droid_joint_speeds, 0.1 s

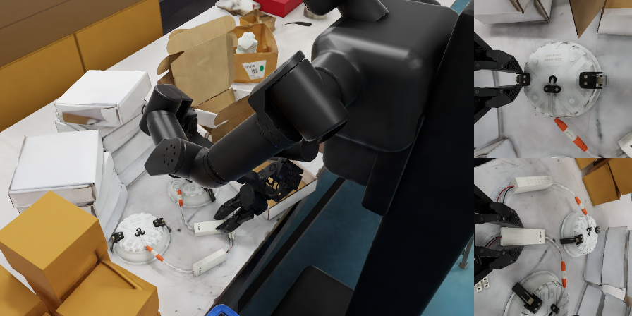R joints -25 -15 89 -95 -50 24 -44, 242 185 26, 49 51 -71, 71 -70 -1, 34. L joints -44 20 -46 -68 -81 -58 -63, 487 110 55, 23 -1 -97, 5 100 0, 24. Camera -258 772 1040, 43 -57 -70, -80 -60 0

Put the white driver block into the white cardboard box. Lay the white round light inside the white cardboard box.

[-0.02, 0.00, -0.02, -0.02, 0.00, -0.01, 0.01, 1.00, -0.02, 0.01, 0.00, 0.01, 0.01, -0.01, 0.01, 1.00]
